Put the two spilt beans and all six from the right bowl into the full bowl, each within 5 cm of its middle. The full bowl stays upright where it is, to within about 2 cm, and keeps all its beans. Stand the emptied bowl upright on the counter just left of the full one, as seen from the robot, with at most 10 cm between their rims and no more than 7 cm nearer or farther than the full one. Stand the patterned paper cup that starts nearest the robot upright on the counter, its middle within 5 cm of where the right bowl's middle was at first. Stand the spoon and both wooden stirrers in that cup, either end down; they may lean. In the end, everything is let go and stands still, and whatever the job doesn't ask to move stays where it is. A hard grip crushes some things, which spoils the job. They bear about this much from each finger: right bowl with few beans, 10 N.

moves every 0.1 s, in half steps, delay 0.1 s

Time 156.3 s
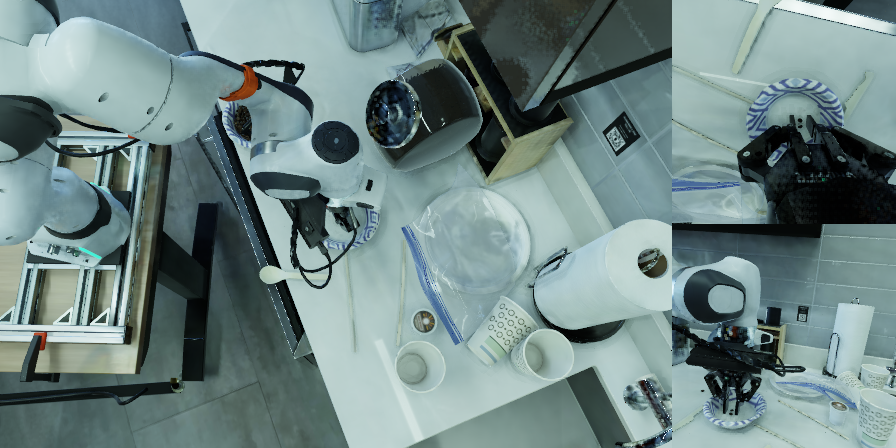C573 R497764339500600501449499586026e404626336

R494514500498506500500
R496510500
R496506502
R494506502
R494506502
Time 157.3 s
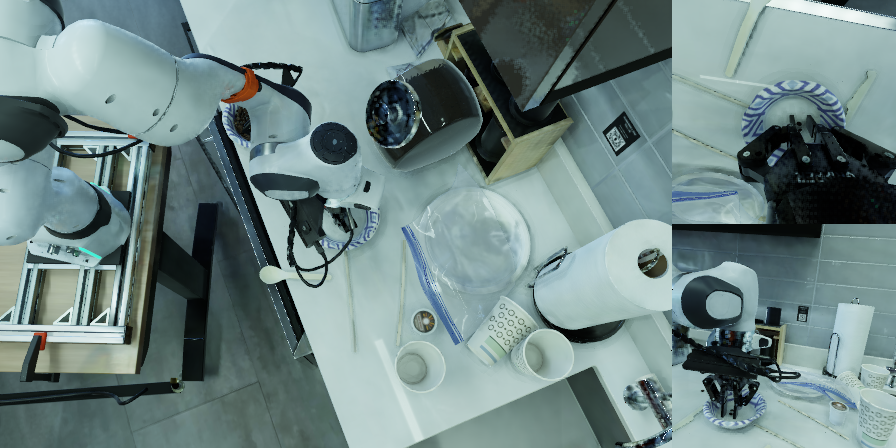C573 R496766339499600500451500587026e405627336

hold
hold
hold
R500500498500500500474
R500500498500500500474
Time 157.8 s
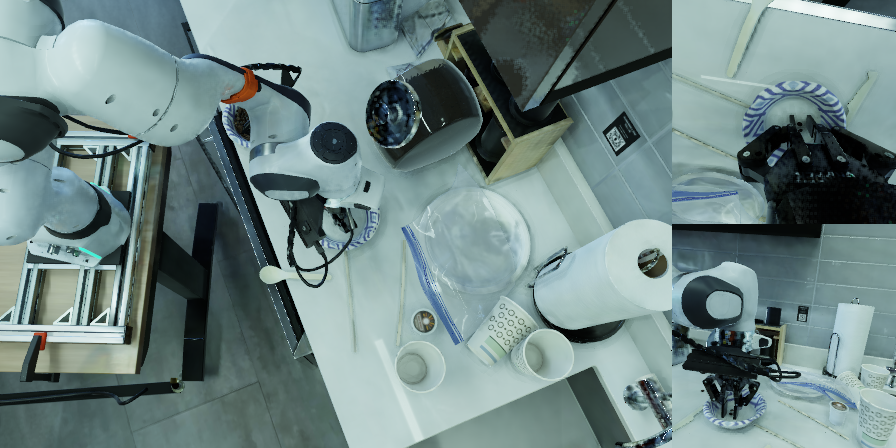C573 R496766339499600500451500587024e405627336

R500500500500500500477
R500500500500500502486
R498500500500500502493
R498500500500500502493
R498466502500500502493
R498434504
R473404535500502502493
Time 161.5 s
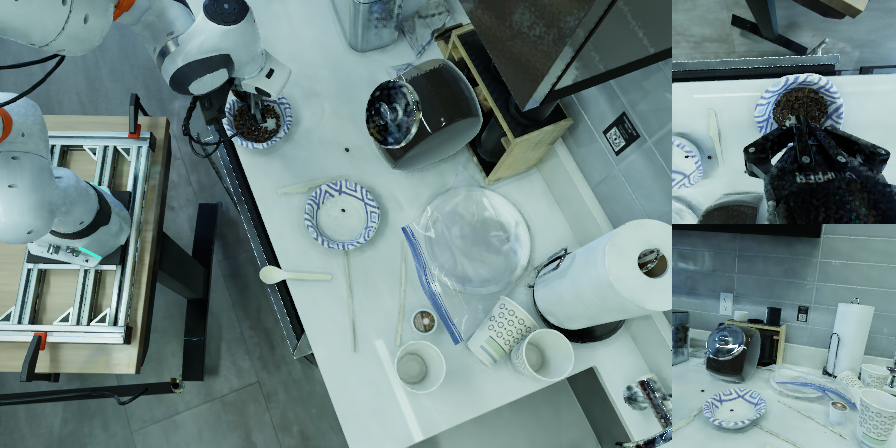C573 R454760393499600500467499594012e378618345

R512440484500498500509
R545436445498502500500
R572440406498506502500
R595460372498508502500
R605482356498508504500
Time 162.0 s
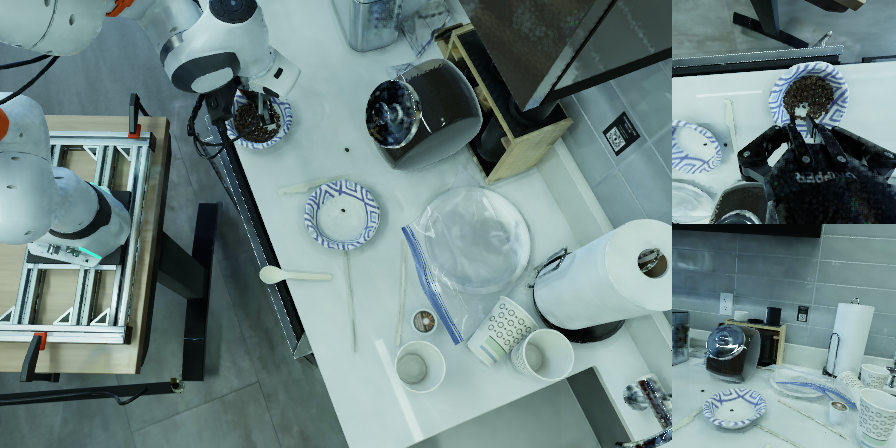C573 R462752387501600501471499596026e376618343

R609496355498506504500
R611504361496506506500
R613510365496506508500
R615512367496506508500
R613514373496504508500
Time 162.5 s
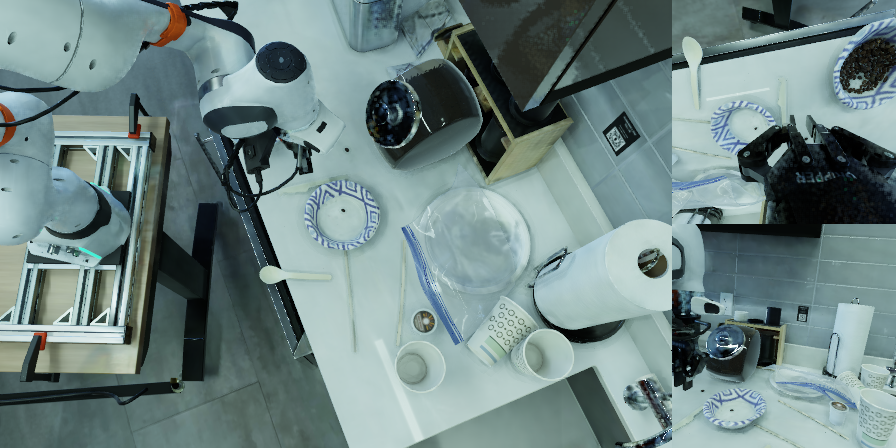C573 R483749361502600502481499598026e384619340

R607514378496502508500
R582522408496500508500
R558530433496498508500
R531526463496496508500
R512520480496494506500
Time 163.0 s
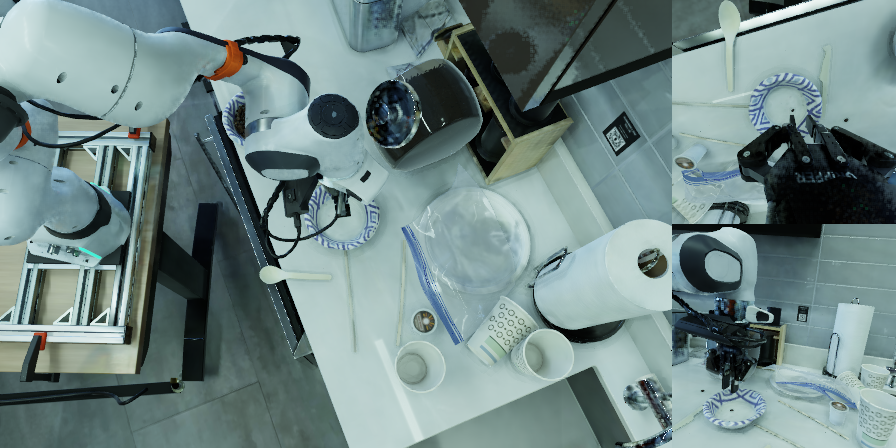C573 R499751342502600502487498599026e396623336

R502510488496492506500
R498504490496492506500
R498502488496492504500
R496504488496494506500
R496504490496494504500
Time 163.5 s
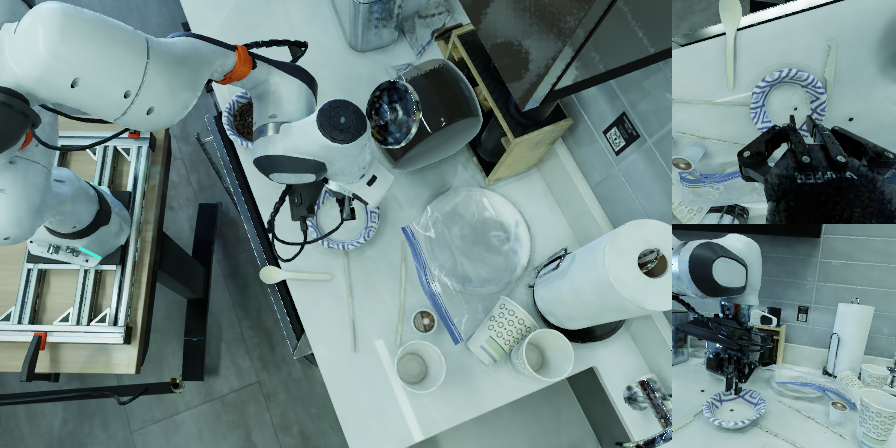C573 R501752342501600502486498599026e399624336

R498504492
hold
hold
hold
hold
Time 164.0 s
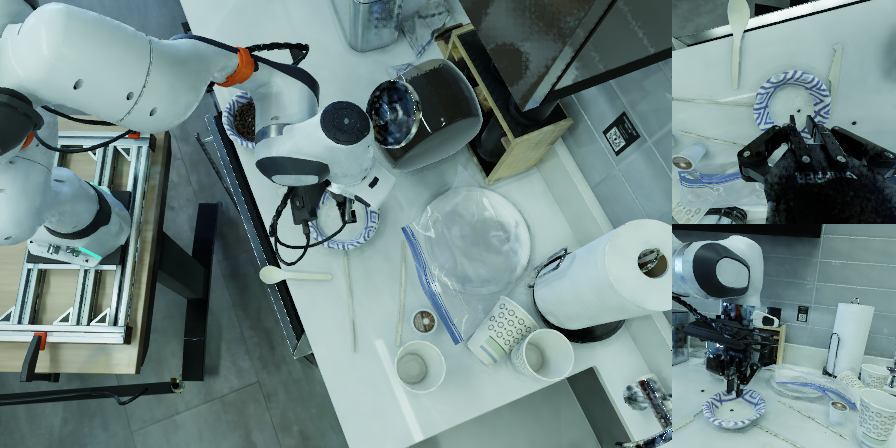C573 R500753340499600500483500599026e400624336

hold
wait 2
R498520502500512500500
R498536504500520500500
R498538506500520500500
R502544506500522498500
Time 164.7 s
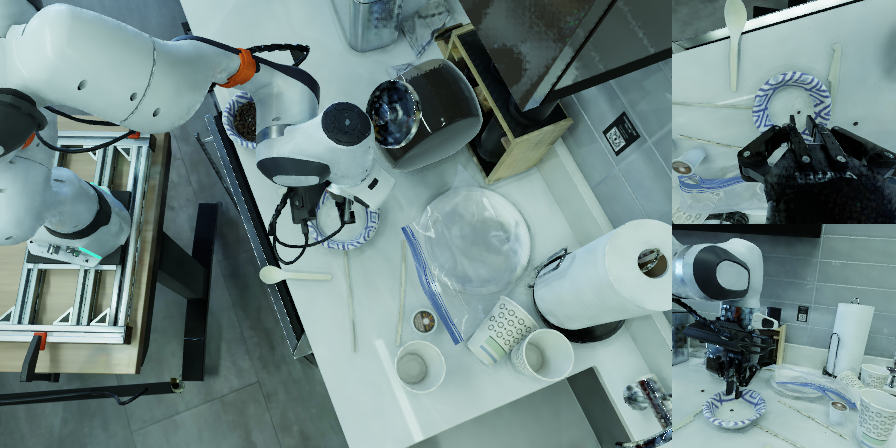C573 R500755340498600500486499599026e401625336

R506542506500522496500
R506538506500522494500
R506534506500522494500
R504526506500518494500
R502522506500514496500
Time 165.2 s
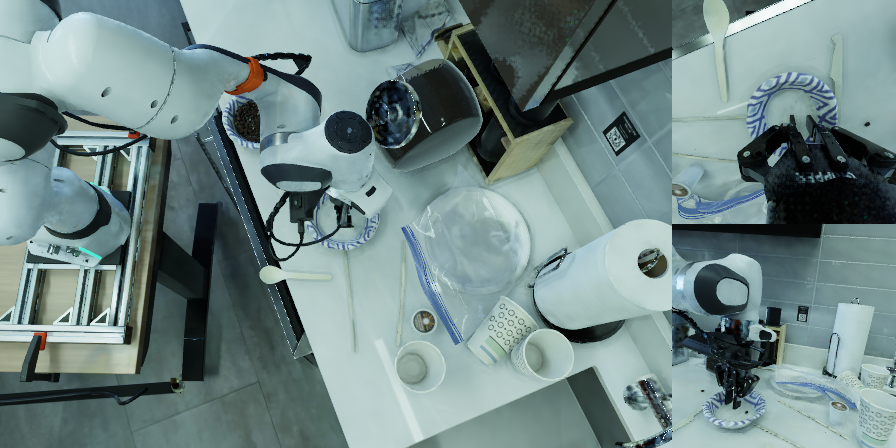C573 R500762341497600500496499600026e405627337

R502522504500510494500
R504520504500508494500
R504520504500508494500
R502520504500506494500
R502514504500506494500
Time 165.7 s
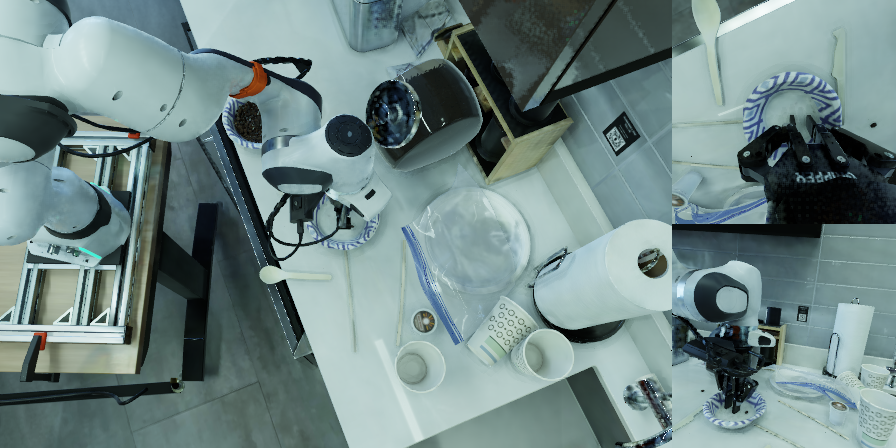C573 R500765341497600500498500600026e407628337

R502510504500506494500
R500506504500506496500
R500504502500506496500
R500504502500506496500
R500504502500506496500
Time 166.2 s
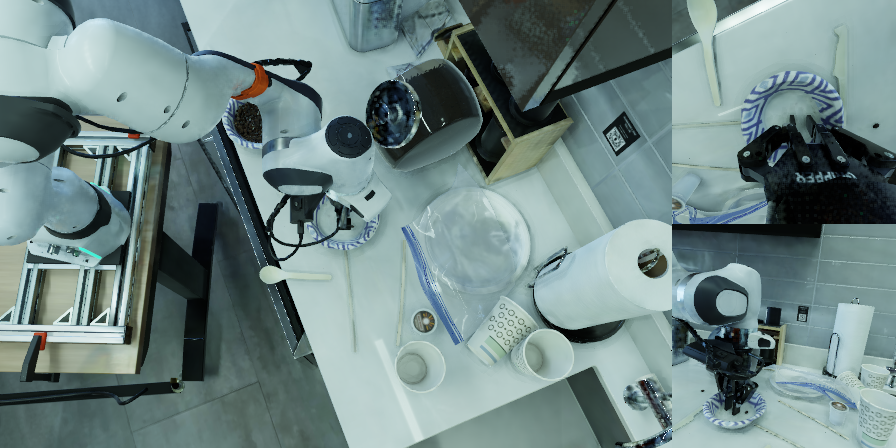C573 R500766341497600500499499600026e408628337

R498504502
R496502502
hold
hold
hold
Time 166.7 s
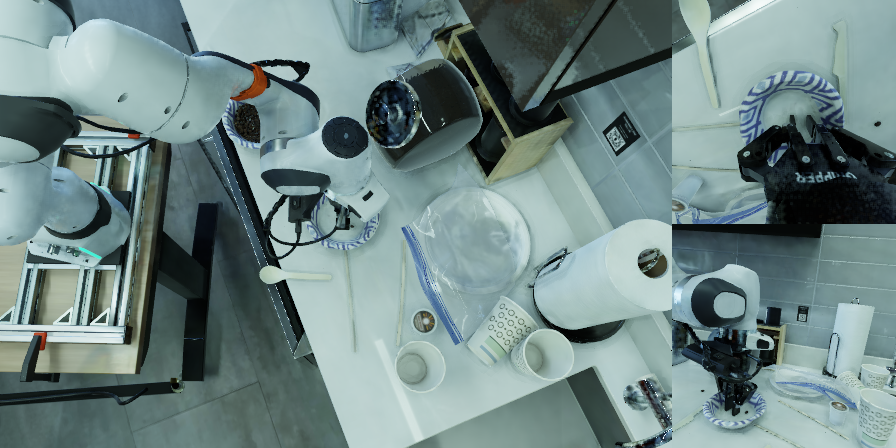C573 R500766341499600501501499600026e408628337

R500474496500504500495
R502448492500510500495
R508434480500538500500
R513428470500564502500
R515430464500578504500
R517436462500584504500
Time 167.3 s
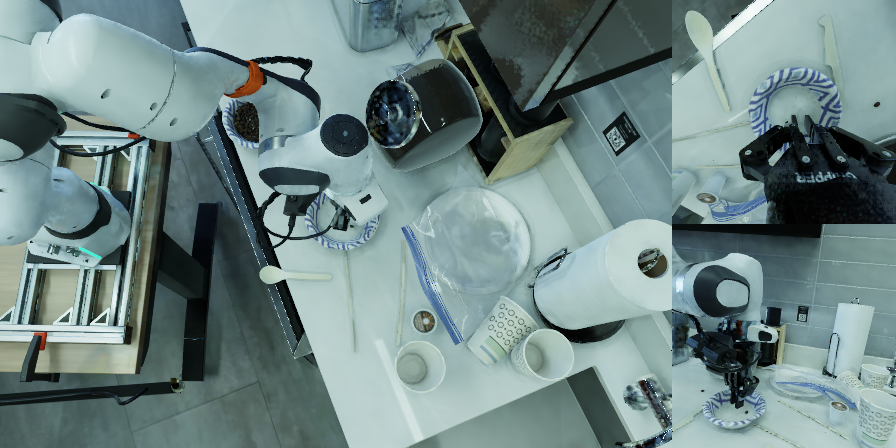C573 R502760338501600500522500597020e405626336

R515450472502568504500
R512462480502554506500
R506474490502532506500
R502482498502518506500
R500486502502508506500
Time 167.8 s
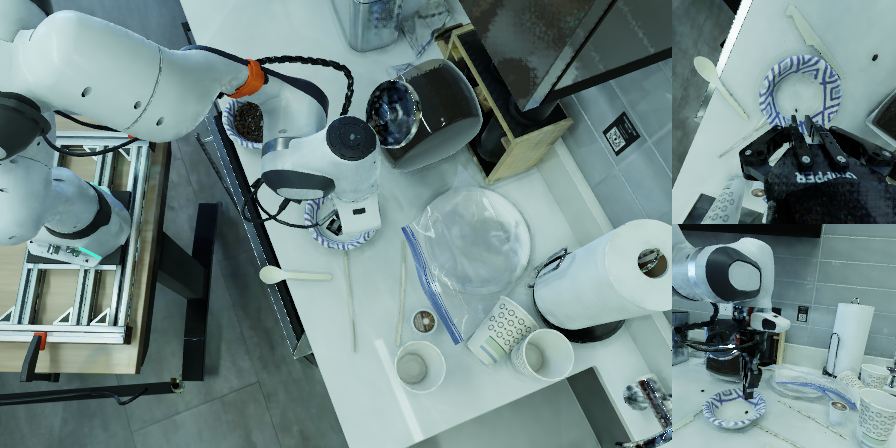C573 R505753333502600500556499583020e402625336

R498488504502504506500
R498488504502502506500
R500488502502500506500
R500488502
R502492502
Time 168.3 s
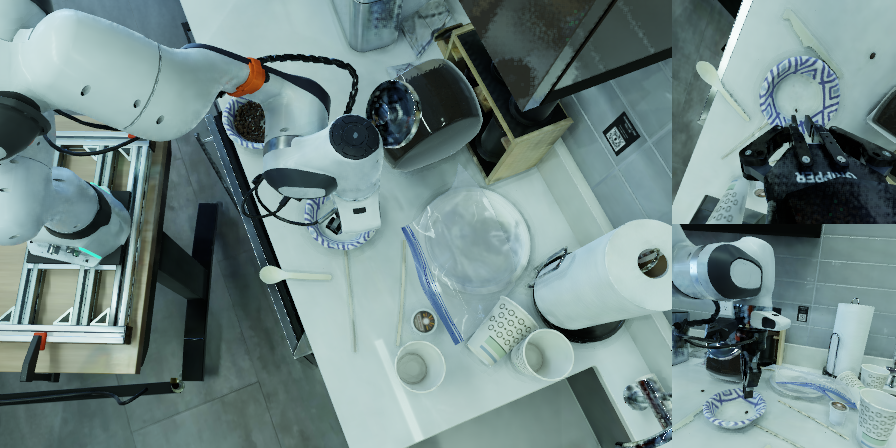C573 R505752333500600500558500581020e402625336

R500496502
hold
hold
hold
hold
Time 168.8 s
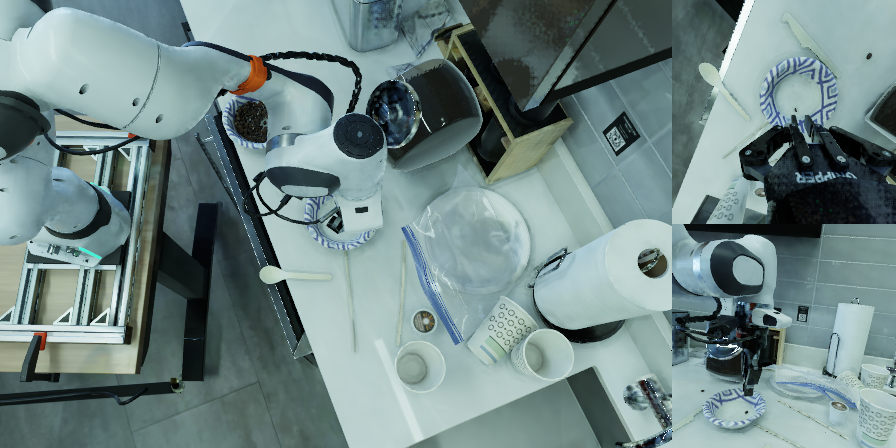C573 R505751333499600500559500581020e403625336

hold
R498526500
R498544500
R498558500
R500562498
R504556498
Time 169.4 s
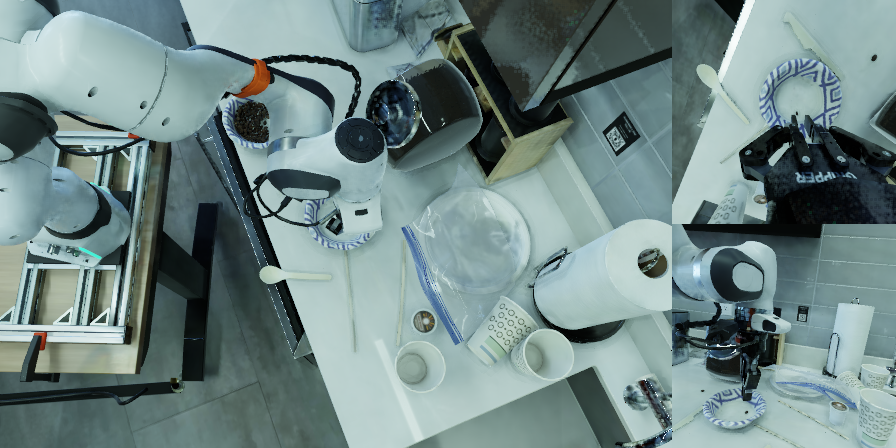C573 R504755334497600500558501581020e404626336

R506548498
R506538498
R506526498
R506524500
R504524500
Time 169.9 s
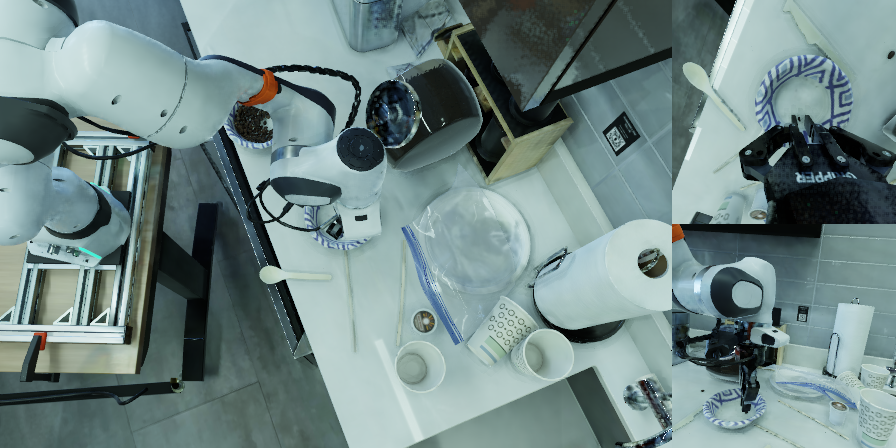C573 R504762333497600500558502581020e408628336

R504526500
R504526500
R504526500
R504520500
R504516500
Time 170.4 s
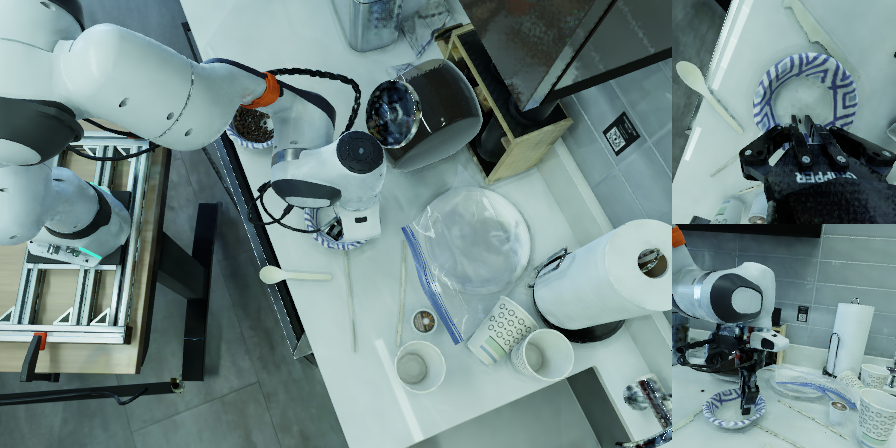C573 R504764333497600500558502581020e410629336

R504512500
R504510500
R504510500
R502510500
R500508500
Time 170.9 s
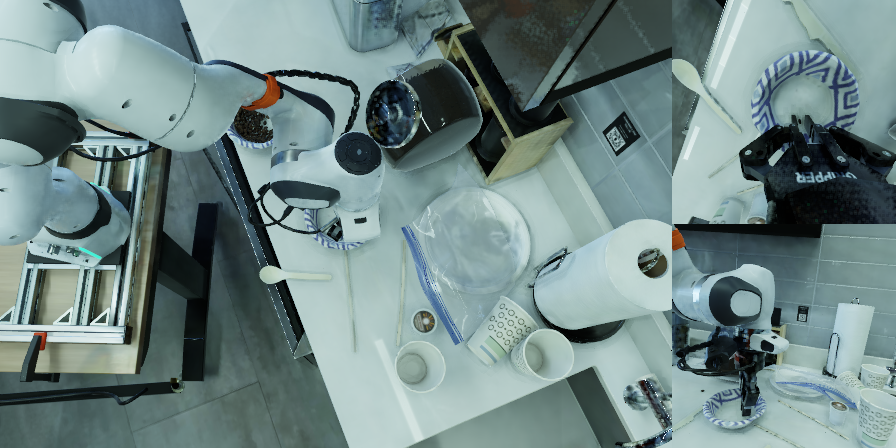C573 R504765333498600500558501581020e410630336

R500504500
hold
hold
hold
R500500500500500500479
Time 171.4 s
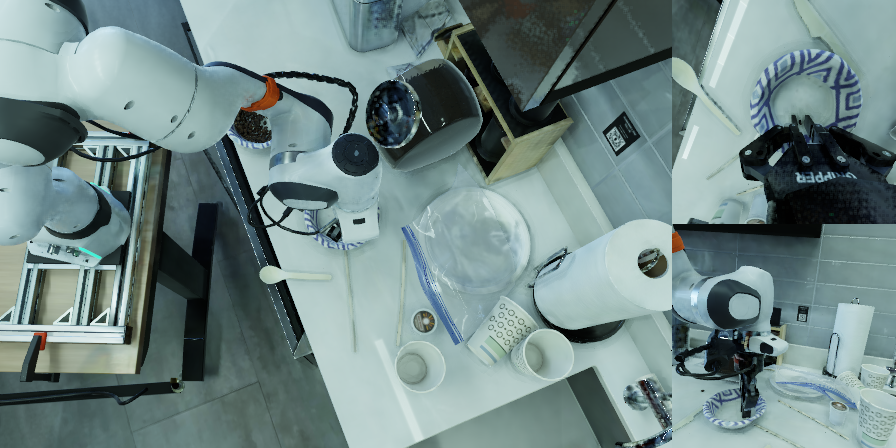C573 R504766333499600500558500581020e410630336

R500500500500500500479
R500500500500500500483
R500500500500500500492
R500500500500500500495
R500500500500500500495
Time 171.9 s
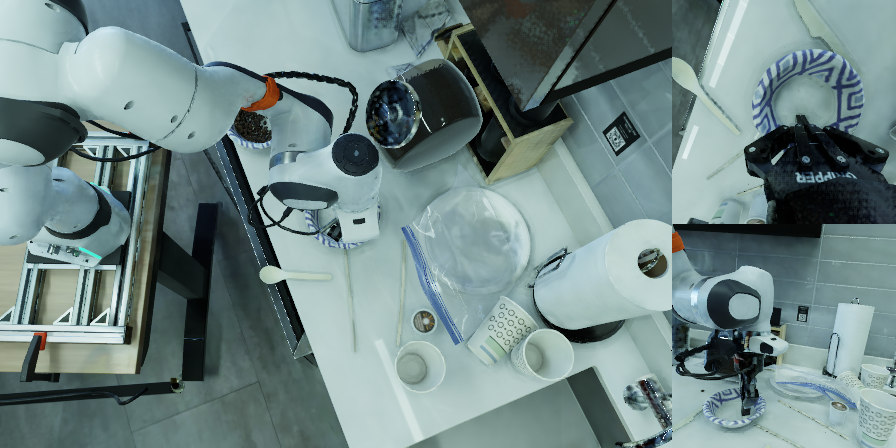C573 R504766333499600500558500581005e409629336

R498468502500500500495
R498438502
R473408531500496500495
R447384559500490502495
R410404594500484504495
R381434617498478504495
R365464627498476504495
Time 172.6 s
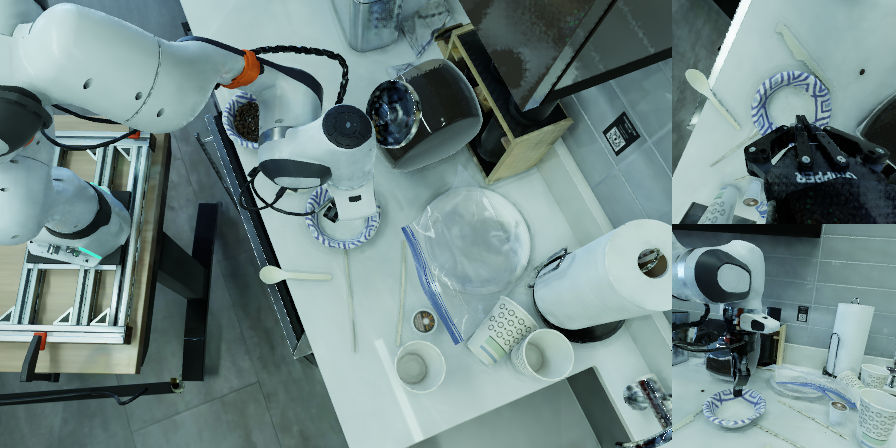C573 R501754343501600502553498585005e400624337

R359484627496478504495
R363488621496480502495
R369488617496480498495
R375486617496480496495
R377486617496482496495
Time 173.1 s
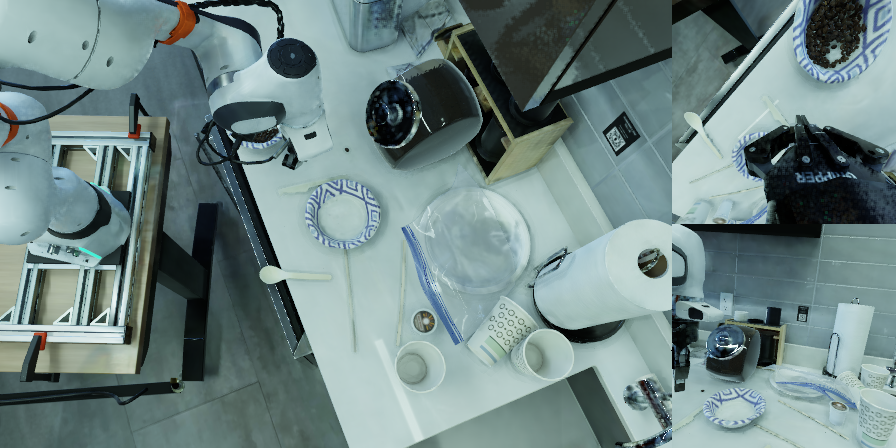C573 R477752369498600502536499593005e385619341

R383488611498482496495
R391490605498480496495
R414510582500488496495
R437528561
R461544533
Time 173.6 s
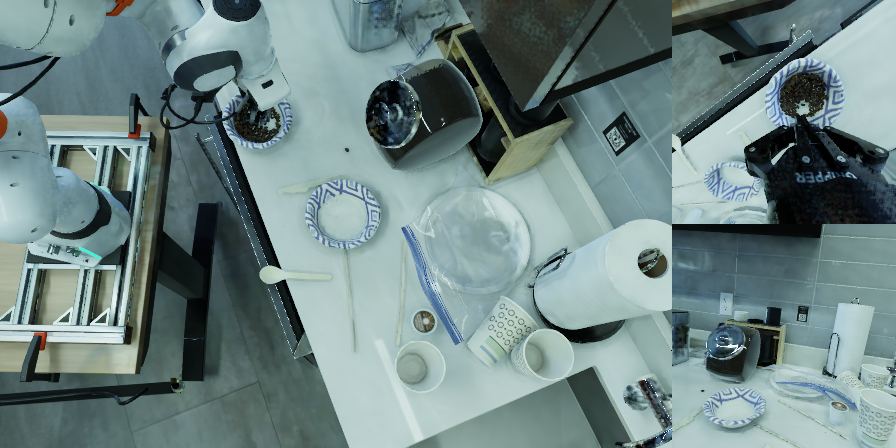C573 R458753390498600501521500598005e376618343

R480550516
R494538508
R500524506
R502510506
R504502504
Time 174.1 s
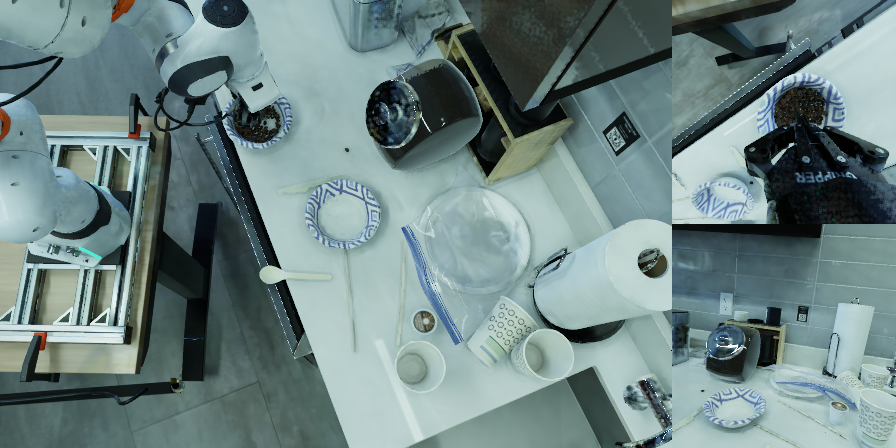C573 R453760392499600501521499598005e378618345

R504498504
R504498504
R504498504
R502498504
R502498504
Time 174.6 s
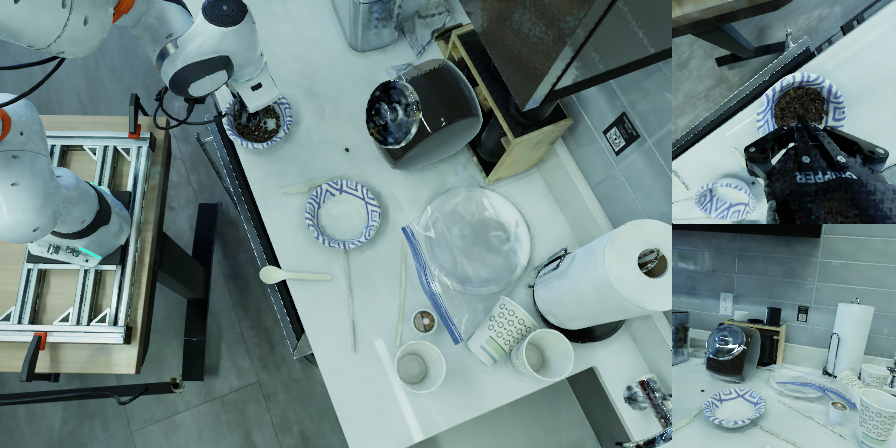C573 R454760393499600501523499597005e379618345

R502498504
hold
hold
hold
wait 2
R498502498498498502517
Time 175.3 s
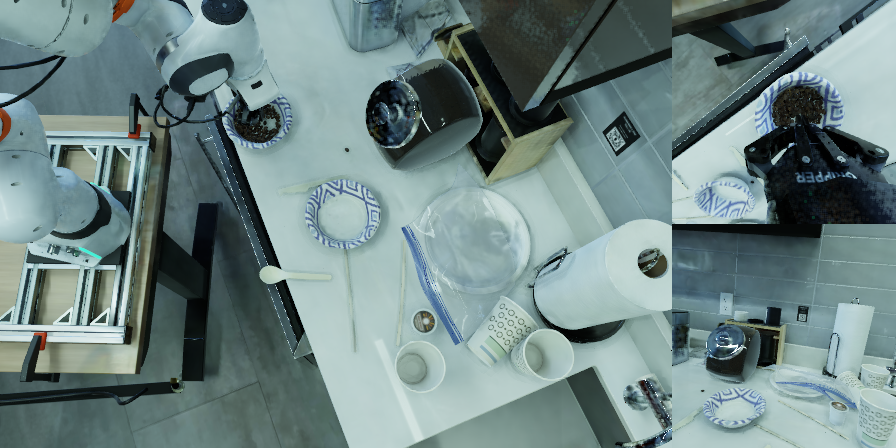C573 R454760393500600501523499597005e379618345

R498500498498498502517
R506472496500500502516
R512444492500500502507
R553436477500484492500
R587438460502466480500
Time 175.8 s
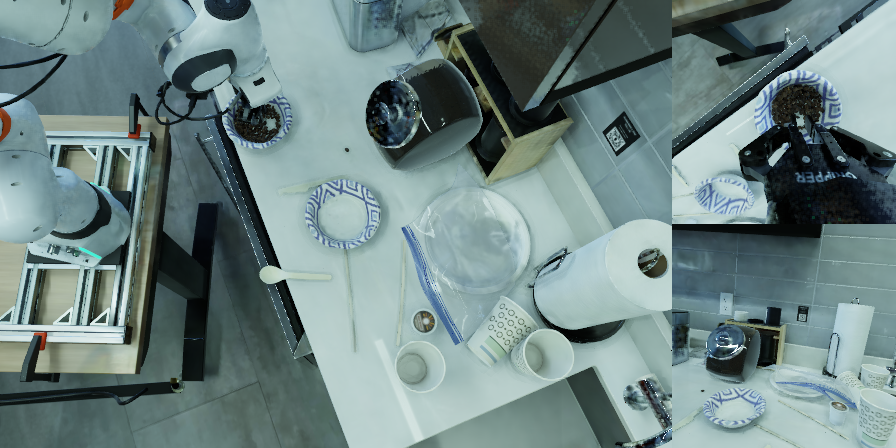C573 R456757394500600500522500598022e379618345

R621458439501452474500
R644476427501444470500
R658492428503440468500
R664502432503438468500
R653514442501442470500
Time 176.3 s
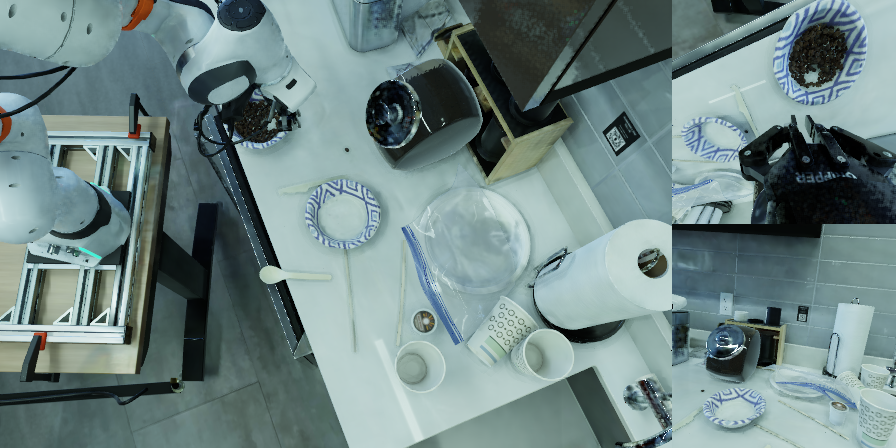C573 R478749384516599504494497600022e381619343

R641520449501446472500
R605534468500462480500
R574542484500478488500
R544532493500488494500
R526518497500492496500
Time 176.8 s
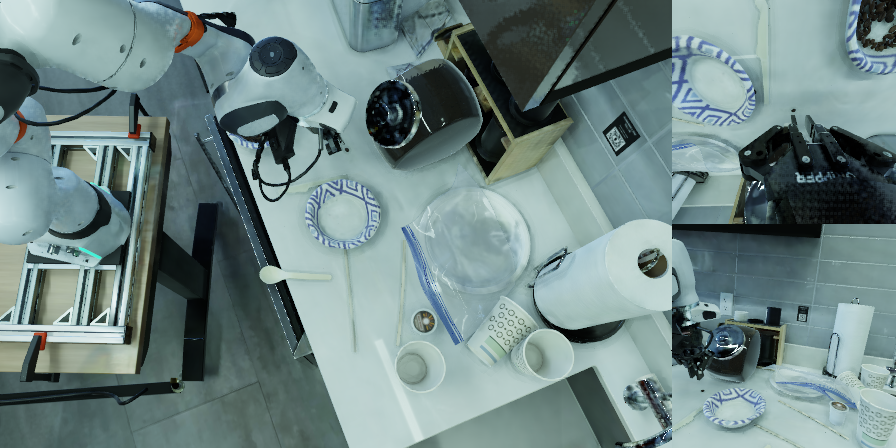C573 R498754377527596509470500595022e394622343

R518504494502494496500
R514496492502494494500
R510492492502496494500
R508494492500496494500
R506496492
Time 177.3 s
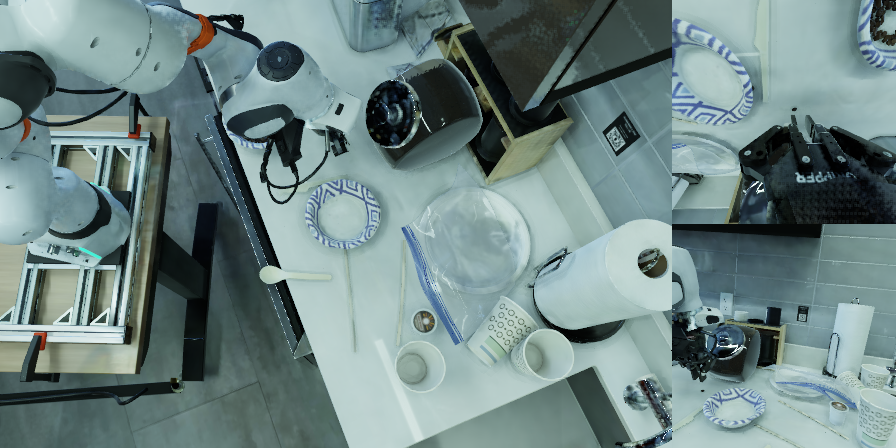C573 R500756378527596510468500595022e398624344

R502498492
R500500492
R496502494
R496502498
R494502500
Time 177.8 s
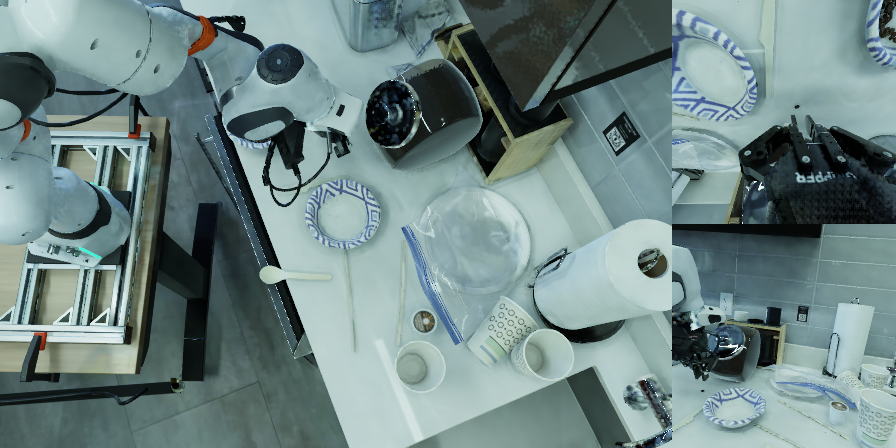C573 R501755377529595510467500594022e398624344

R496500500
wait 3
R502516502
R506530504
R510540504
R512542506
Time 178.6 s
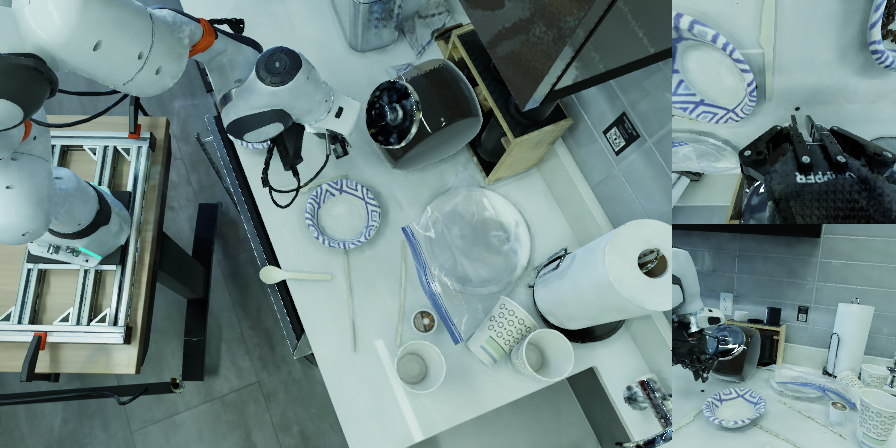C573 R501757377529595510467500594022e399624344

R514540508
R516532508
R518526510
R520522510
R522520511
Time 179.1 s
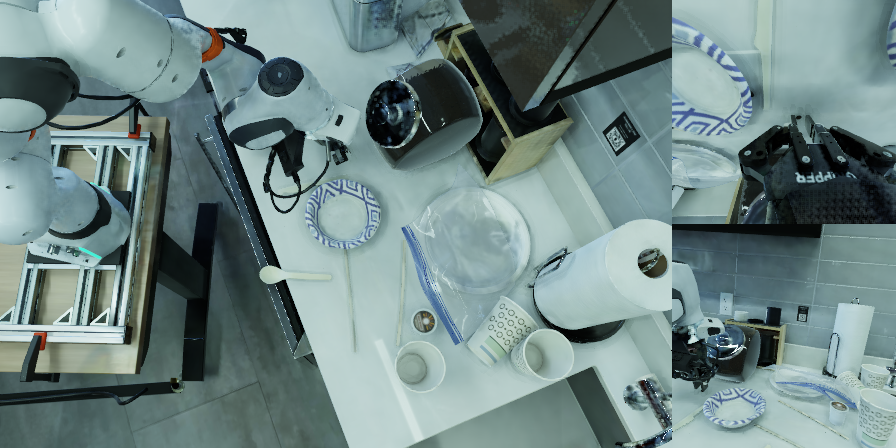C573 R501763377528595510467500594022e403626345

R522518509
R520516508
R518512508
R516508508
R516506508
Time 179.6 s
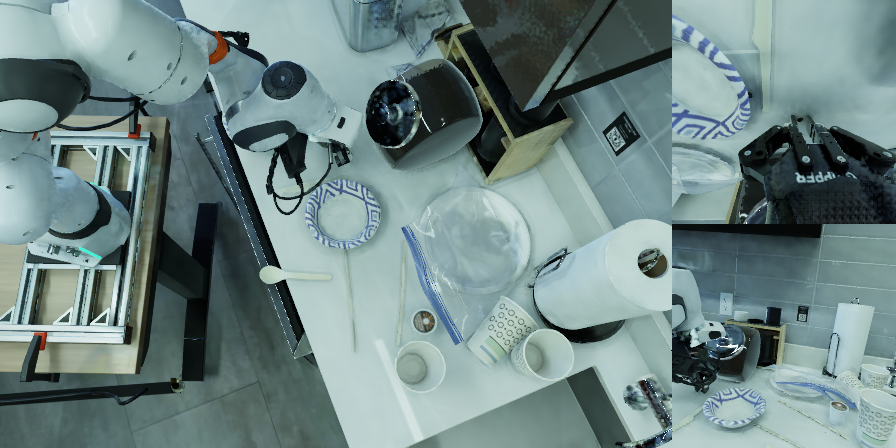C573 R502766377528595510467500594022e406628345

R516504508
R512504508
R508504506
R504502504
R500500500
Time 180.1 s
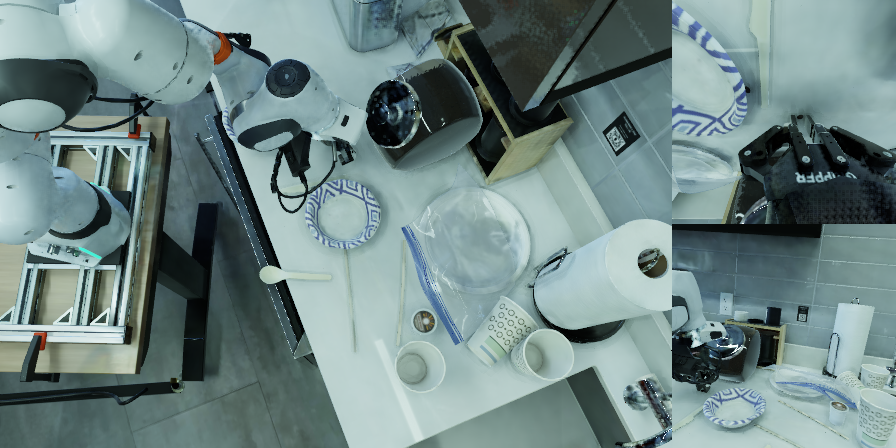C573 R504766378529595510466500594022e407628346

hold
R496500498
R496500498
R496500498
R496500498
R496500498
R496500498
R496500498
R496500498500500502478
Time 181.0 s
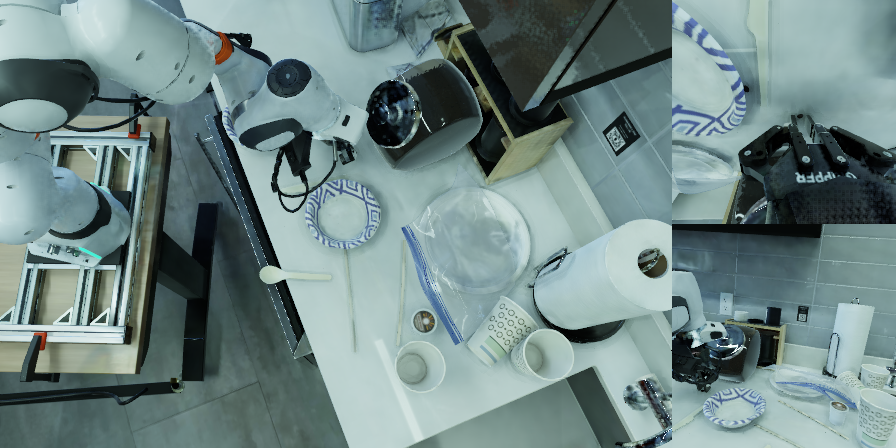C573 R504766378529595510467500594022e407629346

R496500498500500502478
R496500500500500502481
R496500502500500502491
R496500502500500502493
R496500502500500500493
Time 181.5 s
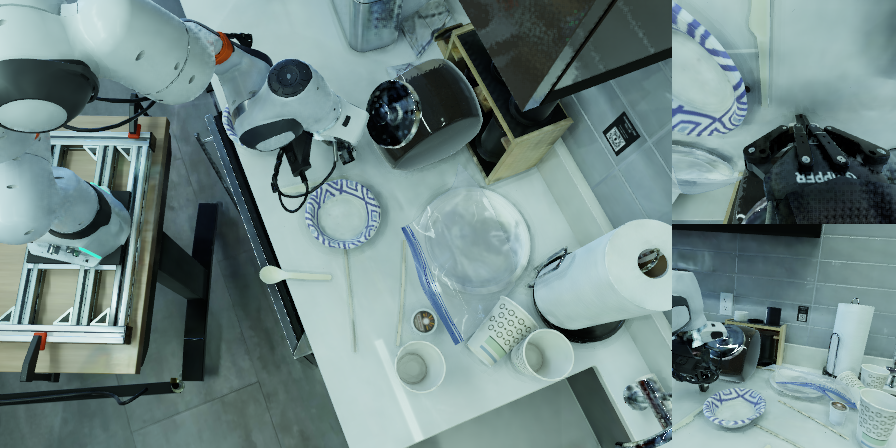C573 R504766378529595510467500594007e407629346

R486472500502500500493
R478446497
R442414503500500504493
R410390508498500506493
R369404523496500514493
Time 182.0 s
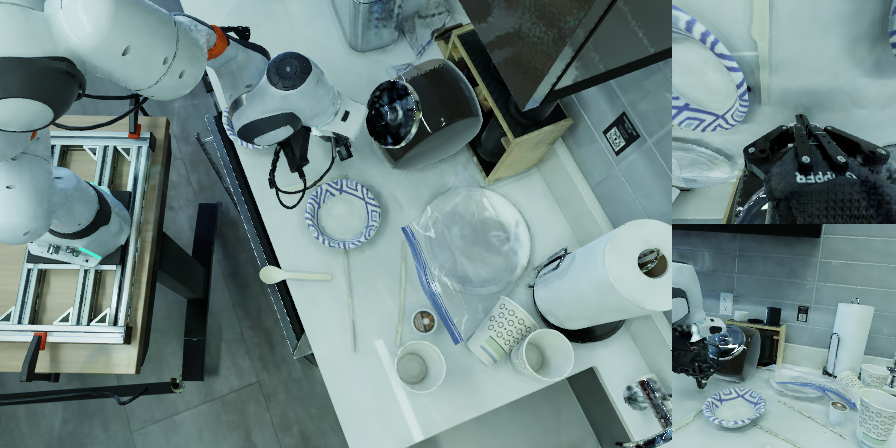C573 R501761378526596509466500594007e402626345

R341428536493502522493
R325456548493502526493
R325474554493502526493
R337486552493502526493
R349492548491502526493
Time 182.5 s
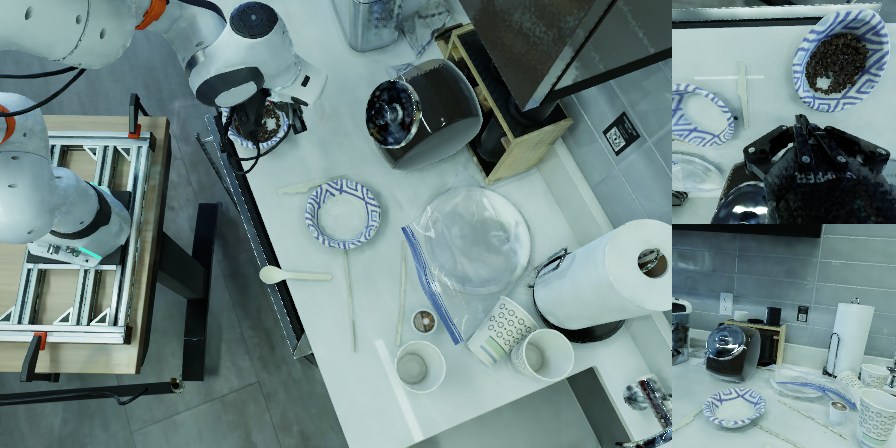C573 R474752386509600503466500594007e382619343

R385512537496502518493
R415532530500502510493
R450546517
R472552509
R494538510506504496493
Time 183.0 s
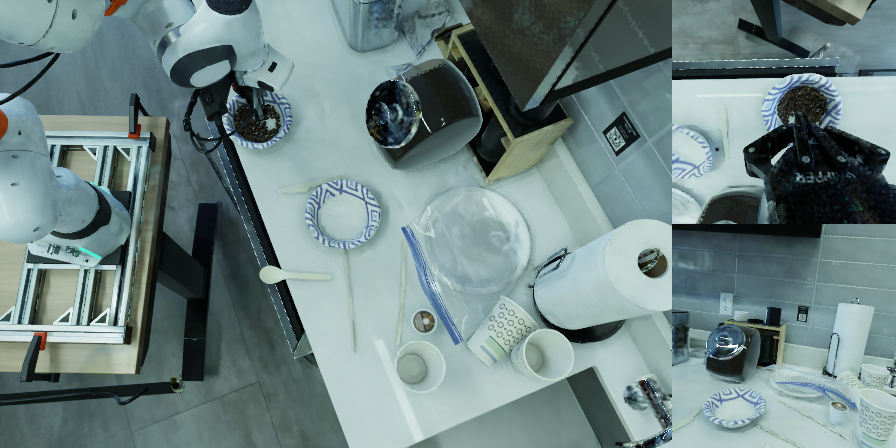C573 R454756391497600498465501594007e376618344

R504526514506504496493
R508514514506502494493
R510506514506502494493
R510502514506502494493
R510502514504502494493
